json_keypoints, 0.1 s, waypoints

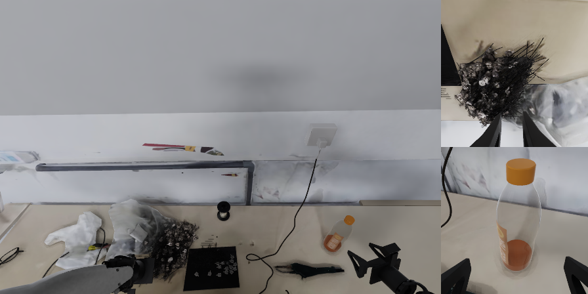R 495 -419 157, 89 26 -36, 28 -96 0, 87. L 424 319 152, 35 3 -94, -6 100 1, 20. Base. Camera 157 61 926, 75 1 -66, 1 -100 -1
{"right": {"points": [387.9, -450.6, 200.3, 480.0, -367.8, 156.9, 510.4, -470.0, 157.2]}, "left": {"points": [381.9, 314.7, 264.4, 423.0, 338.5, 152.4, 425.5, 298.8, 152.0]}, "base": [0.0, 0.0, 0.000]}

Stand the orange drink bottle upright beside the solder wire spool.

{"right": {"points": [389.4, -457.6, 199.2, 482.1, -374.4, 156.9, 512.5, -477.8, 157.4]}, "left": {"points": [383.5, 315.9, 265.9, 423.1, 339.5, 153.3, 425.6, 299.8, 152.9]}, "base": [0.0, 0.1, 0.001]}
